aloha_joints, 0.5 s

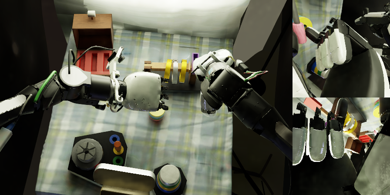R joints 4 -62 57 -36 -57 -28, 439 -174 133, -25 32 -92, -96 2 27, 52, tips 41 111 69, 45 35 75, 27 75 4, 41 71 -10, 53 70 -27. L joints 20 -73 73 98 -34 11, 455 -5 80, 17 -7 -98, 4 -100 8, 14, tips 20 -91 80, 20 -50 80, 19 -74 17, 37 -73 8, 51 -74 -6. Camera 11 -50 1016, 43 4 -90, 8 -100 0
[0.352, -1.271, 1.266, 1.713, -0.592, 0.200, 0.15, 0.020, -0.091, 0.080, 0.020, -0.050, 0.080, 0.019, -0.074, 0.017, 0.037, -0.073, 0.008, 0.051, -0.074, -0.006, 0.077, -1.075, 0.992, -0.620, -0.994, -0.487, 0.55, 0.041, 0.111, 0.069, 0.045, 0.035, 0.075, 0.027, 0.075, 0.004, 0.041, 0.071, -0.010, 0.053, 0.070, -0.027]

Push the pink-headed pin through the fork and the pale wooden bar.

[0.323, -1.307, 1.329, 1.699, -0.606, 0.223, 0.00, 0.020, -0.091, 0.080, 0.020, -0.050, 0.080, 0.019, -0.074, 0.017, 0.037, -0.073, 0.008, 0.051, -0.074, -0.006, 0.077, -1.075, 0.992, -0.620, -0.994, -0.487, 0.61, 0.041, 0.111, 0.069, 0.045, 0.035, 0.075, 0.027, 0.075, 0.004, 0.041, 0.071, -0.010, 0.053, 0.070, -0.027]
